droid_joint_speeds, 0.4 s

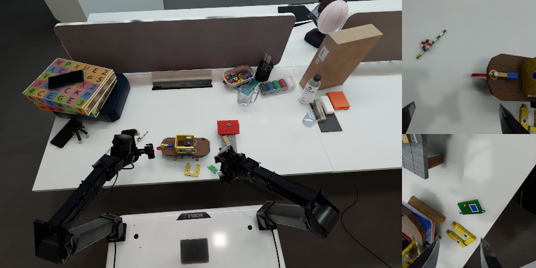R joints 39 67 36 -28 1 112, 223 -128 76, 39 31 -87, -86 -20 -46, 42. L joints -19 67 45 -27 0 -19, 307 196 134, 60 -21 -77, -6 -97 22, 87. Camera -124 -36 981, 50 -3 -87, -7 -100 -1

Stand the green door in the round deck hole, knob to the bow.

[-0.02, 0.25, 0.13, -0.08, -0.03, 1.27, 0.56, 0.13, -0.29, -0.31, 0.28, 0.06, 0.69, 0.00]
